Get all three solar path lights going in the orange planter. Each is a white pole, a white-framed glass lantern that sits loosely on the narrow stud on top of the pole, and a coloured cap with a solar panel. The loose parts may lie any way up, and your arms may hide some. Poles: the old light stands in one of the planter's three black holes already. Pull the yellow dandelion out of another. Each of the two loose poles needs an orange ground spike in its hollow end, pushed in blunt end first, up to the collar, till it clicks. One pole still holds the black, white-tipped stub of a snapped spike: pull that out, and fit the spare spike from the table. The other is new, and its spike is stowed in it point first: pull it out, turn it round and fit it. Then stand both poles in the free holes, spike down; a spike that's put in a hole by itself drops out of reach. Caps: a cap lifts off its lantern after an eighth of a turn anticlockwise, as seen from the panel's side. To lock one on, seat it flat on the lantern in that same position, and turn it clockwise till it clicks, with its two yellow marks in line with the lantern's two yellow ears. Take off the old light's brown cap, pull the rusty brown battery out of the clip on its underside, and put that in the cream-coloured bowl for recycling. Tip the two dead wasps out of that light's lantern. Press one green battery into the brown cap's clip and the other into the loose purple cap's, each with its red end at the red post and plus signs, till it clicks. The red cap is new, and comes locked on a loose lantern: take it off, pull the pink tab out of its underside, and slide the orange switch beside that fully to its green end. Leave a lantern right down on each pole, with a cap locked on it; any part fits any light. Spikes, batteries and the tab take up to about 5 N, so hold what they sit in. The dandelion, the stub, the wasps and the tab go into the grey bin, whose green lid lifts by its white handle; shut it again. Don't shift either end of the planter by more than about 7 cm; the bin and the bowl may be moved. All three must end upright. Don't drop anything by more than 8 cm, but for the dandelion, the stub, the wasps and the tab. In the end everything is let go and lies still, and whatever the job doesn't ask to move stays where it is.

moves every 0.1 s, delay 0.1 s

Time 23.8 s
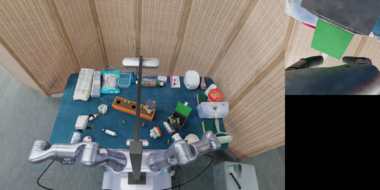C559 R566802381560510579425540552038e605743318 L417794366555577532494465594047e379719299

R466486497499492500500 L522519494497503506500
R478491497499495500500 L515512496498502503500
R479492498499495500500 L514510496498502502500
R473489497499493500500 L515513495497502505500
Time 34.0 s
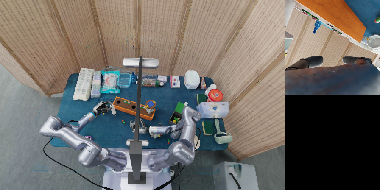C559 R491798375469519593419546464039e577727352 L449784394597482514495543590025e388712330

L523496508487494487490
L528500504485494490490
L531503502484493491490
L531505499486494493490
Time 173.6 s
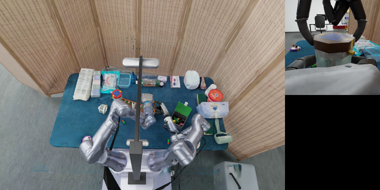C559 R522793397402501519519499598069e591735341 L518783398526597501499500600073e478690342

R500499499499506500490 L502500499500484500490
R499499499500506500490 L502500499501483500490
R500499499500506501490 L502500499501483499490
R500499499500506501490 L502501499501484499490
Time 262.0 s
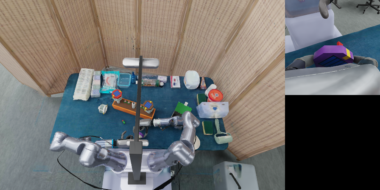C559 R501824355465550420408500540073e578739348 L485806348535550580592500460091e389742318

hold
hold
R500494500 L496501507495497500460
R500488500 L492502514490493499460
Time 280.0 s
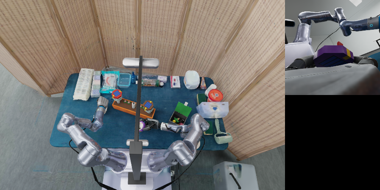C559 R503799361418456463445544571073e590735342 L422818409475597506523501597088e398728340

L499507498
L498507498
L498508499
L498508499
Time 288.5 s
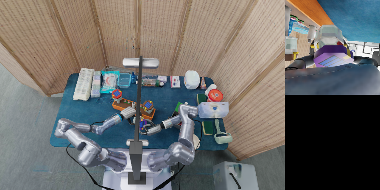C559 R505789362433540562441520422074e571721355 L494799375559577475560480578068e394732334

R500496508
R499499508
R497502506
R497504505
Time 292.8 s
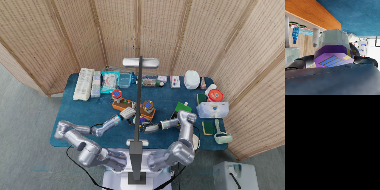C559 R502794368438534570428509431074e573735351 L494799375562575479555476580069e393735331

R500502499493514508490 L500501499502495497490
R499502500492514508490 L500501499502495497490
R499502500492514508490 L500502499502495497490
R499502500493514508490 L500502499502496497490
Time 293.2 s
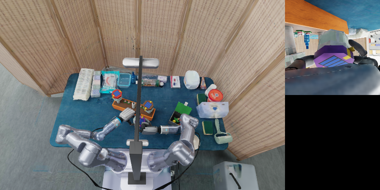C559 R502794368448535578416493447074e577741347 L494799375567573486548471583069e393741327

R499503499493514508490 L500502499502496497490
R499503499495508505490 L500502499501498499490
R500503500498502501490 L500502499
hold
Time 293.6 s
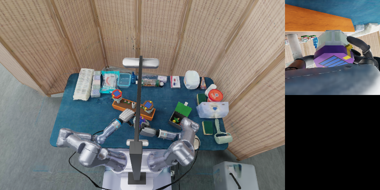C559 R502795368456536582410482460074e579747342 L494800374569571490544469584069e393744324

hold
hold
L500500501501499500532
L500500501501499500532
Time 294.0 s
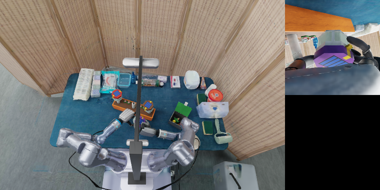C559 R502795368456536582410482460074e579747342 L494800374569571490544469584069e393744324

L500500500500500500523
R500497499 L496506501499499502506
R500497499 L495507501
R500498499 L495506502
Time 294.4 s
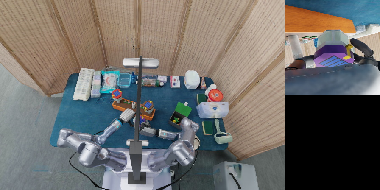C559 R502795368457537582410483461074e579747343 L495798374570570491544467584088e393745324

L495506502
R500487499 L488497502
R500475499 L482487503
R499467501 L473488504
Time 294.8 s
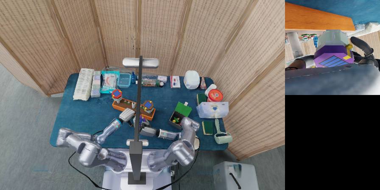C559 R502792368457536583410482460074e580744344 L494795374571570491544467584088e392743324

R499465502 L468494503
R500464502 L465499503
R498466508496504499490 L463503503500499503500
R495467514493508498490 L460506503500499503500
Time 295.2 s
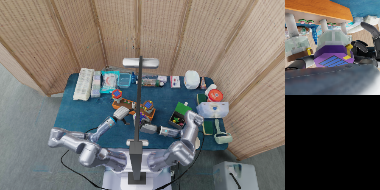C559 R502777368457537582410482461074e582731348 L484790374572569490543467584088e386733321

R495476513494507498490 L465510503500499504500
R493489517492508497490 L464510503500499504500
R491499523489512496490 L461509502499499503500
R489499527488514497490 L457510503500498504500
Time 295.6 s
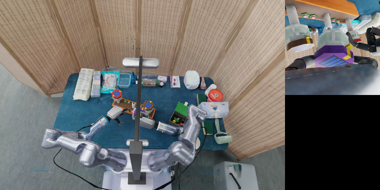C559 R500770375469548582405481475074e582719351 L473789374572569489544467583088e383725318

R489499526487514497490 L460509503500498504500
R489499526487514497490 L464508503500498504500
R489499526487514497490 L466507503500498504500
R489499526487514496490 L470507502499498503500
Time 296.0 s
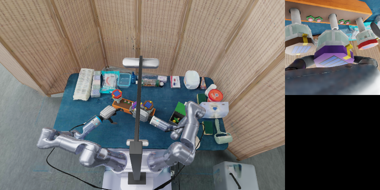C559 R496770386489564576401483499074e578713353 L461790375571569490544467583088e382720316

R488499526487514496490 L472507502499498503500
R488499525487513497490 L476507502500499503500
R488498525487513498490 L478507502500498503500
R489498523488513498490 L481506502500498503500
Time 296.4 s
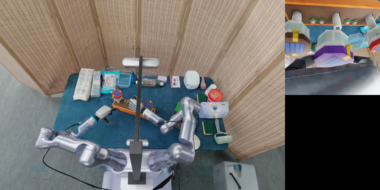C559 R492770397507577563403491522074e569704355 L454790375571570490544468584088e382717315

R489498522489512497490 L483506502500498503500
R490498519491510497490 L484506502500499503500
R492497517493508498490 L484506501
R495499510496504500490 L487505502500498503500
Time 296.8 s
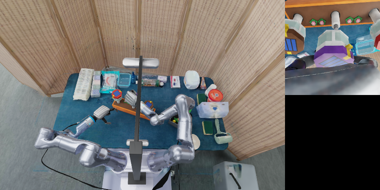C559 R489770405519584551407498537074e560696355 L451790375571570490544468584088e381716315

R497503505498502500490 L488505502500498502500
R497508502 L486505502
R497506501 L487505502499498503500
R498504501 L490505501499499503500
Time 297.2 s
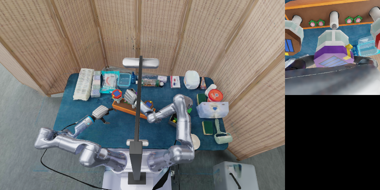C559 R488772408522586546409501542074e557695356 L449790375571570490544468584088e381716315

R500505502 L492505501
R500507501 L492505502
R500506501 L492505502
R500506501 L492505502
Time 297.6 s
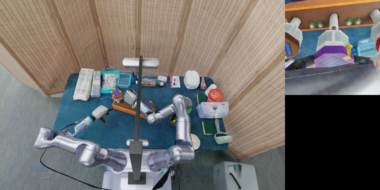C559 R488774408521586546409501541074e556698356 L448791375570570489544468584088e381716315

R500506501 L492505501
R500504501 L492505501
L492505502
R500499502 L492505502
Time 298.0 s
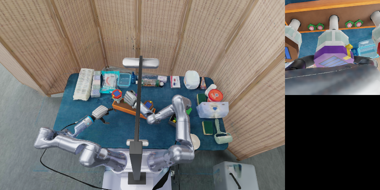C559 R488776407522586546409501541074e556700357 L448791375570570489544468584088e381716315

R500499502 L492505502
L493505501
L493505501
L493504501
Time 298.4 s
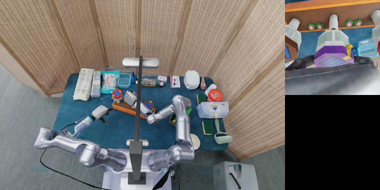C559 R488776408522586546409501541074e556700357 L448791375570570489545468584088e381716315

L492505501
L492505502
L492505502
L492505502
L492505502
L492505502
L493505501
L493505501
L494503501
L494503501
R500504500 L495503501
R500509501501500501490 L495503501
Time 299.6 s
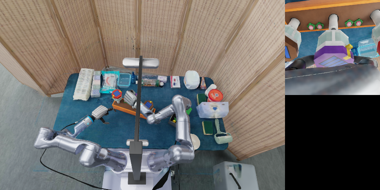C559 R487776408521586546409500541074e556700357 L448791375570571489545468584088e381716315

R501508500 L495503501
R501506500 L495503501
R500505500 L494503501
R500508500 L495502501
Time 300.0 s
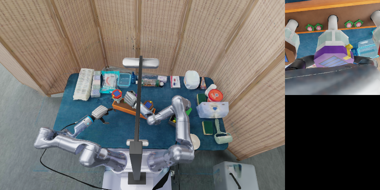C559 R488779408521586547409499541074e556703357 L447791375570571490544469584088e381716315

R501508500 L497502501
R500507500 L498501501
R500507500 L498501500
R500504500 L498501500
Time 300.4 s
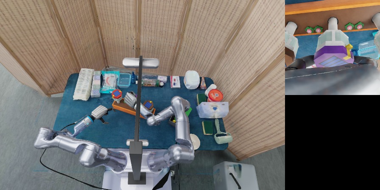C559 R487782408521586547409500541074e556706358 L447791375569571490544469584088e381715315

L498501500
L498501500
L498501500
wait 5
R500500500500500500529
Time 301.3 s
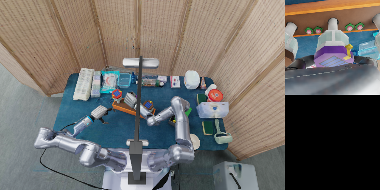C559 R488783408521586547409499541074e556707358 L446792375569571490544469584088e381715315

R500500500500500500529
R500500500500500500523
R500501499500500500506
hold
